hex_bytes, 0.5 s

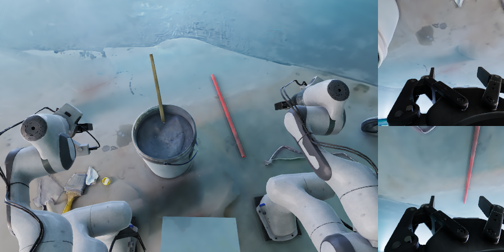R 430 903 623, -7 90 44, -99 -1 -14, 85. L -449 878 492, -11 87 48, -99 -3 -17, 84. Camera 1283, 0 86 50, 100 0 0

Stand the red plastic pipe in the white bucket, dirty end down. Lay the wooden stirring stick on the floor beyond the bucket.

4EFA19BBC7F99127C04FF68B4887F37FA6FB7E44FA
